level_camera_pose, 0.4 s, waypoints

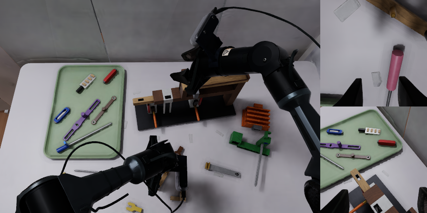R 52 545 357, -70 63 33, 46 4 89, 62. L -33 792 153, -18 98 9, -1 9 -100, 32. Camera 864, 0 91 41, 100 0 0
R513636339430563533546504589062 L492698288482598509499509400032

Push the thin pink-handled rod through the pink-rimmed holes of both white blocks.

R513636339430563533546504589063 L491702283480598502491500400033
